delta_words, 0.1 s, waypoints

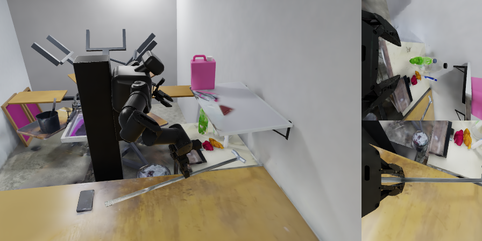R 24 953 1156, 15 97 20, 46 11 -88, 20. L -50 822 1832, 81 59 -5, -6 -1 -100, 95. Camera 1060, 0 46 89, 100 0 0

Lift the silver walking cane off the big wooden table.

R right 2 up 3 away 3 tipaway 0 close 20
